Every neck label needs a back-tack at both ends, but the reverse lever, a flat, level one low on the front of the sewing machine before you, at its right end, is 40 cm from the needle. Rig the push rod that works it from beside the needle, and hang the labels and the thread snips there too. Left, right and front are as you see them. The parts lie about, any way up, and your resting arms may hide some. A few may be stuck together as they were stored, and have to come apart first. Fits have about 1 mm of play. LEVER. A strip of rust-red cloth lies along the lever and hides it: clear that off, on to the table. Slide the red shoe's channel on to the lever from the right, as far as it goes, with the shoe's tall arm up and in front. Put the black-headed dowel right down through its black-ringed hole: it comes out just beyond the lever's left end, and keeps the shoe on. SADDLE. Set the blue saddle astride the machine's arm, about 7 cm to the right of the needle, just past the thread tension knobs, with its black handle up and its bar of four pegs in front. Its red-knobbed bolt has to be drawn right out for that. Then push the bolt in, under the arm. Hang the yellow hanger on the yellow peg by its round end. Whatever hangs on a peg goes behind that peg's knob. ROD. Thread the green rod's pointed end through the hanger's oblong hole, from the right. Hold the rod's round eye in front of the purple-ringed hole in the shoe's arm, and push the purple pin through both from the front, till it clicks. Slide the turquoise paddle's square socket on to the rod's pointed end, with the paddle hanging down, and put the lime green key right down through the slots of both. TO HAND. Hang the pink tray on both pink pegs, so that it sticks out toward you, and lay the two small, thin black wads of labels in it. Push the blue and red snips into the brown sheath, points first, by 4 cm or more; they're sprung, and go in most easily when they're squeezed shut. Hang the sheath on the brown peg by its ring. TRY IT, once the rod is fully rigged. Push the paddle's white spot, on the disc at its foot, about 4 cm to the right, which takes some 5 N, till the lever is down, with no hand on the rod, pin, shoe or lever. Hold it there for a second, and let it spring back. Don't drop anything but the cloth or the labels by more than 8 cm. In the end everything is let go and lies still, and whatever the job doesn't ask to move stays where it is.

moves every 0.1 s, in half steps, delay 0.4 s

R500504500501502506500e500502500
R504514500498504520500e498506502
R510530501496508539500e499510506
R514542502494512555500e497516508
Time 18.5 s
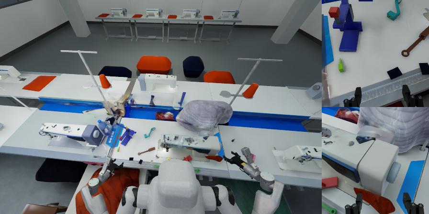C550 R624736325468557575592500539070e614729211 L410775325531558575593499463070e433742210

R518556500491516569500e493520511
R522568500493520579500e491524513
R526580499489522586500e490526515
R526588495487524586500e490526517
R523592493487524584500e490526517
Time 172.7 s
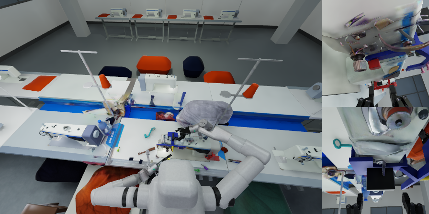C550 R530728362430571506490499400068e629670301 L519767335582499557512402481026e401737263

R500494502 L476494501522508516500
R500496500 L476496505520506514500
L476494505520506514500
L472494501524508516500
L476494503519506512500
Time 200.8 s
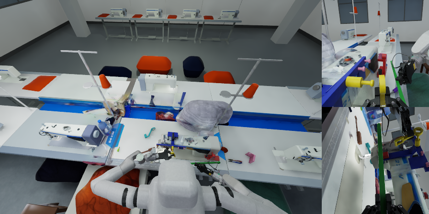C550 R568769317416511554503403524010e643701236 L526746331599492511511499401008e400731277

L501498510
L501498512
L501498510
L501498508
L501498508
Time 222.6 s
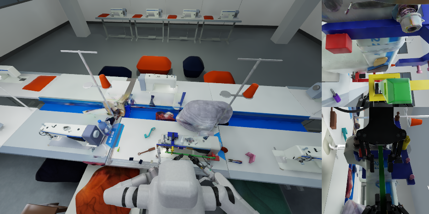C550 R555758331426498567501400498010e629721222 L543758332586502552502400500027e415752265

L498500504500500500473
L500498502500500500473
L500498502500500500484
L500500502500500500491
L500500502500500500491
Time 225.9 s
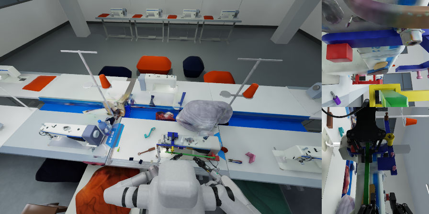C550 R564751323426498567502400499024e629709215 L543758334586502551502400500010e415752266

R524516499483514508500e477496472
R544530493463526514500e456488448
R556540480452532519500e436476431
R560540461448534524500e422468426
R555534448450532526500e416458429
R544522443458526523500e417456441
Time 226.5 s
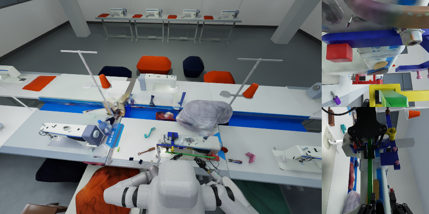C550 R568754323432504573508401512024e624707210 L543758334586502551502400500010e415752266

R533510448470520517500e431460457
R520502466483514512500e455472475
R508502485492506505500e481488490
R502502498
R500498500
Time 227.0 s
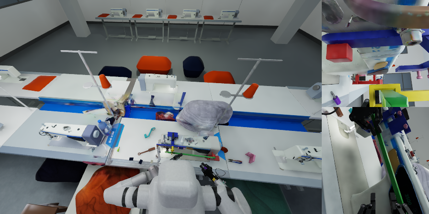C550 R579761313447522582532416543024e609700196 L543758334586502551502400500010e415752266

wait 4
R506506503498502500500e500504500
R523522508492506499500e504508502
R548542515484514498500e509516505
R566560517476520499500e513520509
R576572514468522501500e515526510
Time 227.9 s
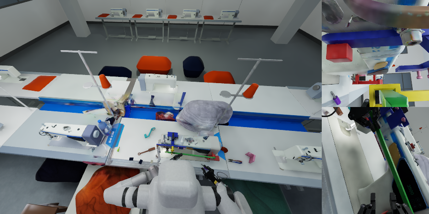C550 R581761310450525583537420547024e604698193 L543758334586502551502400500010e415752266

R579578509462524506500e518530514
R577578504459524512500e520534516
R564572495456522521500e522534518
R549562491457520527500e522534520
R533546488461518532500e522532520
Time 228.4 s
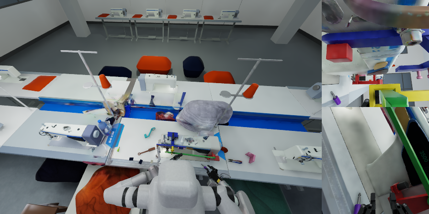C550 R595775312462543582547432557024e607702195 L543758334586502551502400500010e415752266

R515530488466514536500e520528520
R503516490470510535500e518526520
R495504494477506533500e514522517
R494496499484504524500e511516513
R498496500491502513500e507508507
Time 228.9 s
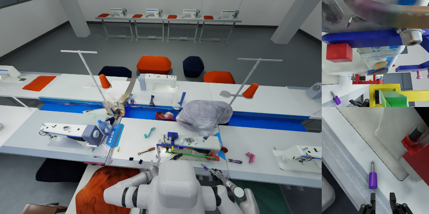C550 R607792308461565565572477566024e612710199 L543758334586502551502400500010e415752266

R500498502496502504500e504504504
R504502502
hold
hold
hold
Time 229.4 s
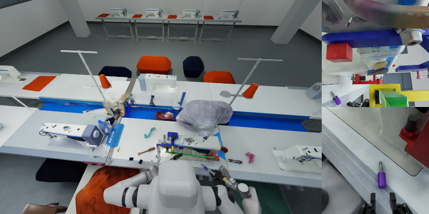C550 R606792307450564559576500564024e614713202 L543758334586502551502400500010e415752266

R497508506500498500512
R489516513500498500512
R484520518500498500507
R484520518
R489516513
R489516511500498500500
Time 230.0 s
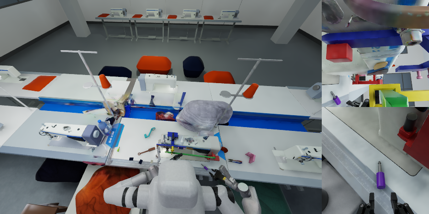C550 R605793309450564558576500565035e615714203 L543758334586502551502400500010e415752266

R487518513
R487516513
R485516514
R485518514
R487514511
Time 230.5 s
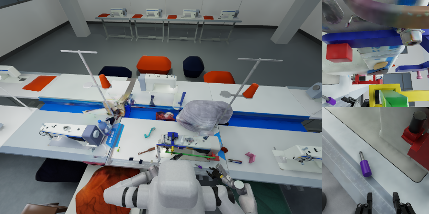C550 R602797313450564558575500566036e617718206 L543758334586502551502400500010e415752266

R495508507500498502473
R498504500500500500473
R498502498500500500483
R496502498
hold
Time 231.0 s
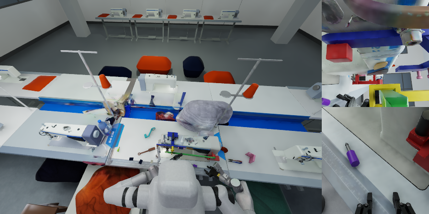C550 R600800315450564558575500566031e618721208 L543758334586502551502400500010e415752266

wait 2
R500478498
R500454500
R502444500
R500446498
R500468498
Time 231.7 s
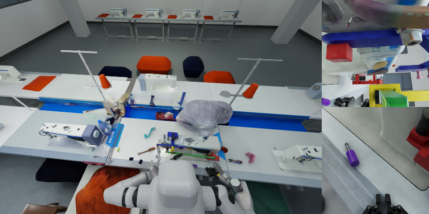C550 R599799315449564558575500566007e618720208 L543758334586502551502400500010e415752266

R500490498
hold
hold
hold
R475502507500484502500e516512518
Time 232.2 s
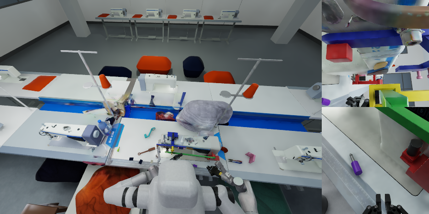C550 R599790316449564558575500566007e619717208 L543758334586502551502400500010e415752266

R427506516500450504500e549530563
R409510516502426500500e573538599
R439506515504438496500e562524590
R479500512502472496500e531510547
R499500508502494498500
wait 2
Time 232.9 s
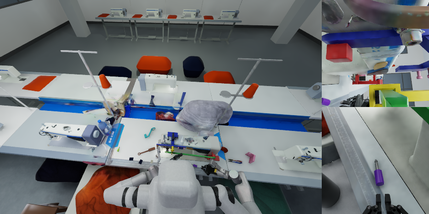C550 R585791316430564533543501590007e626721217 L543758334586502551502400500010e415752266

hold
hold
R492508503500500500528
R485516508500500500528
R487512505500500500518
R487512507500500500505
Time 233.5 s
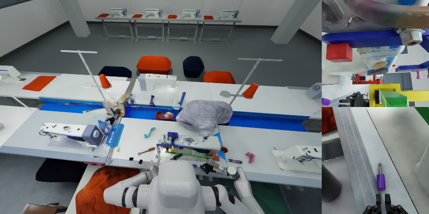C550 R584791317430564531541500591007e629722222 L543758334586502551502400500010e415752266

R483518508
R487514507
R487512507
R483516510
R487512507
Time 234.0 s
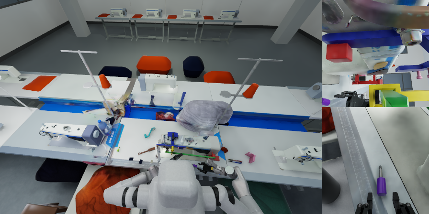C550 R580795318430564531541500591036e629724224 L543758334586502551502400500010e415752266

R487512507
R485516508
R485514506
R492506505500500500472
R498502502500500500472
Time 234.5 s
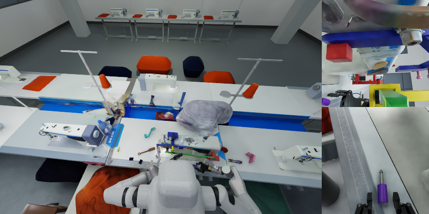C550 R577799320430564531541500591036e629727226 L543758334586502551502400500010e415752266

R502500502500500500483
R502500500500500500491
R500500500500500500491
R500500500500500500491
R500478500
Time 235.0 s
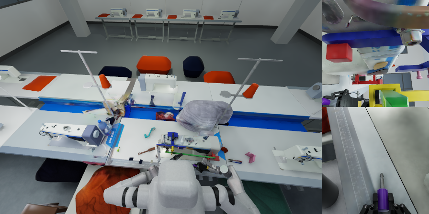C550 R575800321430564531540500591017e628728227 L543758334586502551502400500010e415752266

R500456500
R500444500
R500444498
R500468498
R500490498
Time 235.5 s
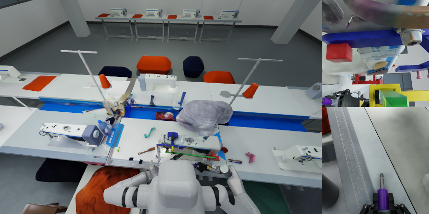C550 R575796321430564531541500591017e629727226 L543758334586502551502400500010e415752266

hold
hold
hold
R498498498498502502490e500500498
R497496494493508509490e495500492
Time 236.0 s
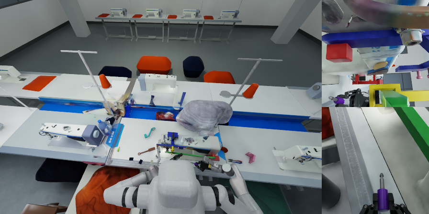C550 R575789321430564531541500591017e629725224 L543758334586502551502400500010e415752266

R495490492488516519490e488502483
R497486488483526528490e479502472
R502486486478534535490e472502463
R508482485472540541490e467500457
R514478484471544545490e463496454
R522474483471546549490e458494450
R534472482471548551490e454490451
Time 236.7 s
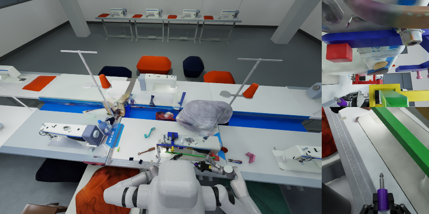C550 R574785320424553537553520582017e626725220 L543758334586502551502400500010e415752266

R544470481472548553490e452486451
R554470480475546551490e453482453
R562470479479546549490e453480455
R566470477481544546490e453478459
R566474475484540542490e456478463
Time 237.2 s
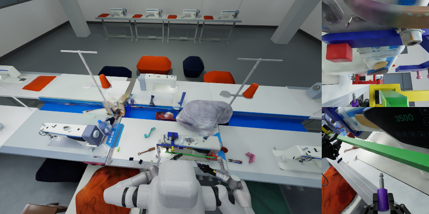C550 R579777317423530556561561551017e617723209 L543758334586502551502400500010e415752266

R562476475490536535490e461478470
R554482476493530529490e467482475
R542488479494520521490e476486482
R527494487495512511490e485492490
R511498495498506504490e493496495
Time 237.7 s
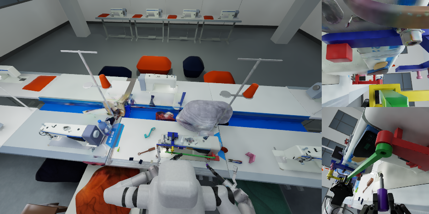C550 R596766312442509581538591517017e606718199 L543758334586502551502400500010e415752266

R504500498
hold
hold
hold
R504498500499504506490e496498498
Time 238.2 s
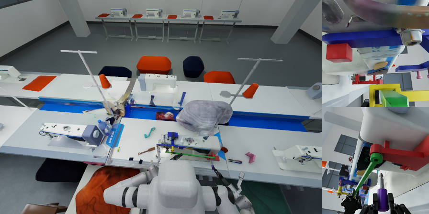C550 R601764310450506586531595511017e601716196 L543758334586502551502400500010e415752266

R508490503494510519490e489498495
R510482503489514531490e481496490
R508472501490514537490e475496489
R506472497492512535490e475496489
R504482498494508523490e483496492
R500492498499502508490e494498497
R500498500
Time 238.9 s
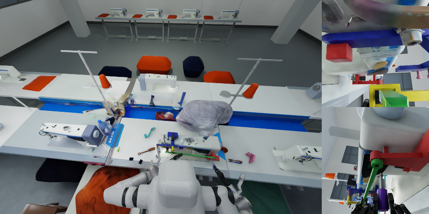C550 R604761310457501590511599504017e599715195 L543758334586502551502400500010e415752266

hold
hold
hold
hold
L500500498
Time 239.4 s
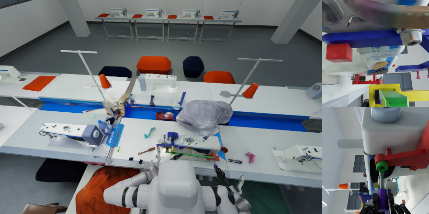C550 R604758310460499592501600502017e596715194 L543758334586502551502400500010e415752266

L500502498502498498491
hold
L502504498
hold
hold
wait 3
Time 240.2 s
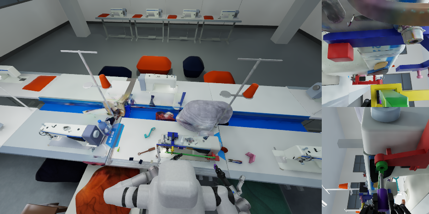C550 R604758310460499592501600502017e597715194 L543758334585501552502400499010e415752265

hold
R500500502
R500500504
R501500506
R501500506e486514502
R501498506e484516502
R503498506
R501498506
R501500506
R499500506
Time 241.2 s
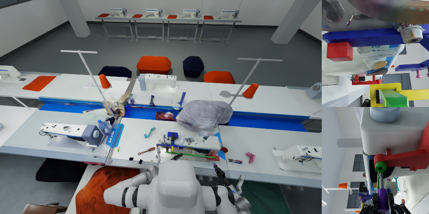C550 R604758311459499591501600501017e596717194 L543758334585501552501400499010e415753265

R499500506
R499500508
R499500506e492510501
R498498504e490510501
R503498506
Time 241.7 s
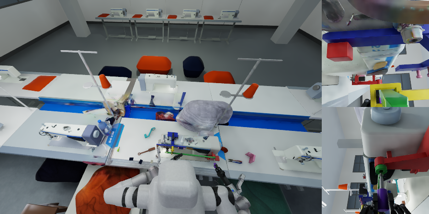C550 R605758312460499592501600502017e595719195 L543758334585501552501400499010e415753265

R501498508
R501498508
R499500506
R498500504
R498500504
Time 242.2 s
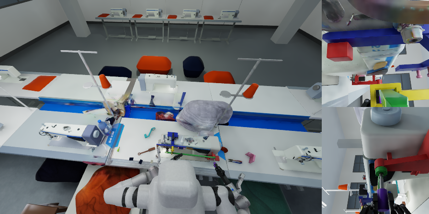C550 R605758314460499592501600502017e595720195 L543758334585501552501400499010e415753265

R499500506
R499500508
R499498508
R499498506
R498500504
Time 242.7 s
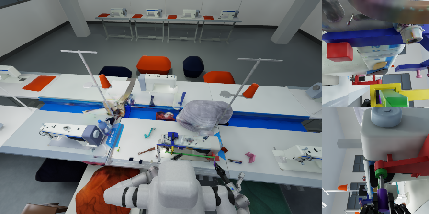C550 R605758315460499592501600502017e595721196 L543758334585501552501400499010e415753265

R499500506
R499500508
R501500508
R501500506
R499500506
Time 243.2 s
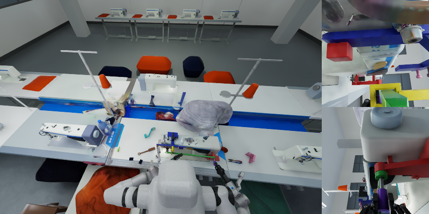C550 R605758316460499591501600502017e596722196 L543758334585501552501400499010e415753265

R499500506
R499500506
R499500506
R499500506
R501500508
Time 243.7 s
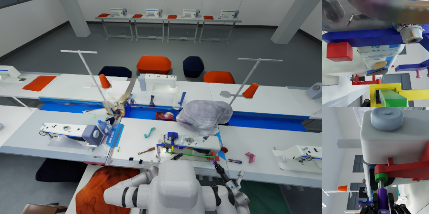C550 R605758318460499591501600502017e596723197 L543758334585501552501400499010e415753265

R501500508
R499500506
hold
hold
hold
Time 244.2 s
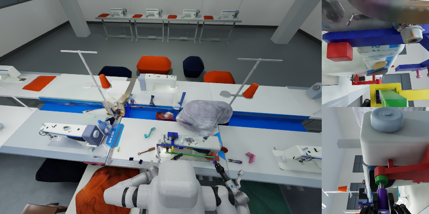C550 R605758319460499591501600502017e597723198 L543758334585501552501400499010e415753265

hold
R500500502
R501500506
R500500504
R500500504
R501500506
R501500508
R501500508
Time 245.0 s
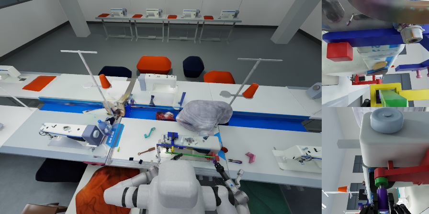C550 R605758320460499592501600502017e597724198 L543758334585501552501400499010e415753265

R501500508
R501500508
R501500508
R501500508
R501500508
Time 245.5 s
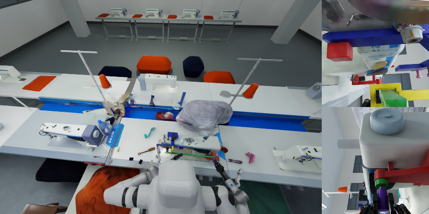C550 R605758321460499592501600502017e598724198 L543758334585501552501400499010e415753265

R501500506
R501500506
R501500508
R501500508
R501500506
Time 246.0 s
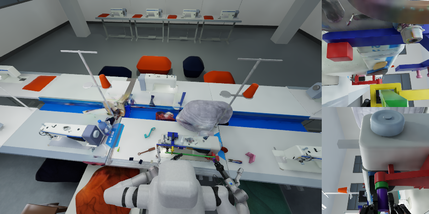C550 R606758322460499592501600502017e599725199 L543758334585501552501400499010e415753265

R501500506
R501500506
R501500506
R501500506
R501500506
R501500506
R500500502 L500500500500500500514
R500500500 L500500500500500500514
R500500500500500500514 L503500488500500500512
R500500500500500500509 L505500475
R500500500500500500506 L509502469
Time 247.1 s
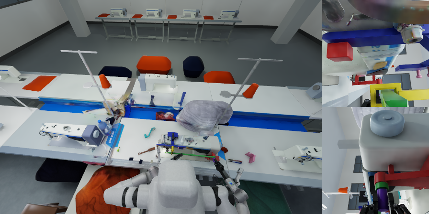C550 R606758322460499591500600502018e599725199 L543758334585501552501400499011e415753265

L509502471
L507502471
L507500471
L507502475
L506502481
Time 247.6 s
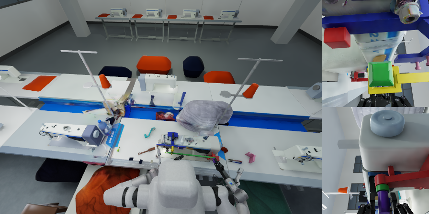C550 R606758322460499592500600502026e599725199 L544758329585500552501400499023e415753263

R503500494 L503502490
R507500487 L502500496
R508502483
R508504483
R508504483
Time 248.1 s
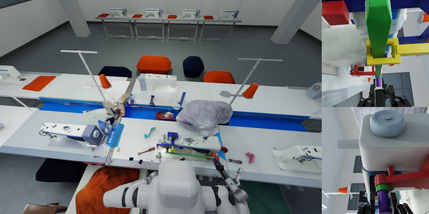C550 R606758322460498591500600502026e599725199 L546758324585501552501400499023e415753261

R508502485
R509502487e508484495
R509502489e510484495
R505504489
R505504489
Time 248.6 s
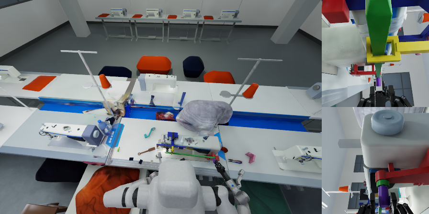C550 R607758319459498591500600502026e599723198 L546758323585501552501400499023e415753261

R505504491
R505502491
R505502491
R505502491
R505502491
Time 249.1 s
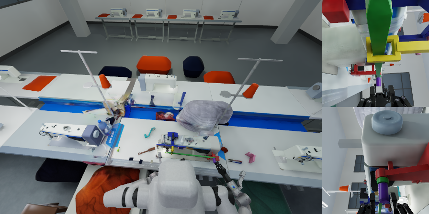C550 R608758317459498591500600502026e599721197 L546758323585501552501400499023e415753261

R505502491
R505502491
R505502493
R505502493
R505502491e506490497
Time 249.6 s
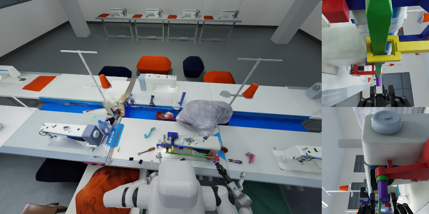C550 R609758315459498591500600502026e599720197 L546758323585501552501400499023e415753261

R507502491e506488497
R505504493
R502502496
hold
hold
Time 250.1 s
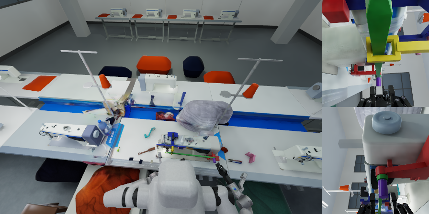C550 R609758314459498591500600502026e599719197 L546758323585501552501400499023e415753261

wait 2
L490508501505498506500e492492501
L460526506520494520500e468472505
L428540508538492534500e443446508
L408540506549494541500e431426510
L405528500551496541500e433418509
L419516495544500535500e444424506
